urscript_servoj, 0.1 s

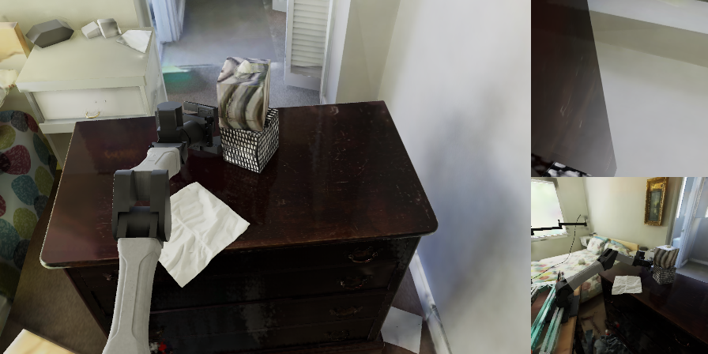R joints 24 165 135 11 31 -90, 693 168 76, 95 -15 -29, 31 13 94, 74. Camera -102 -276 860, 62 26 -74, 39 -92 0
servoj([0.4146, 2.8807, 2.3477, 0.1918, 0.5448, -1.5672])
rq_move(1)

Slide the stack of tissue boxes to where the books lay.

servoj([0.3853, 2.8464, 2.3192, 0.2011, 0.5748, -1.5595])
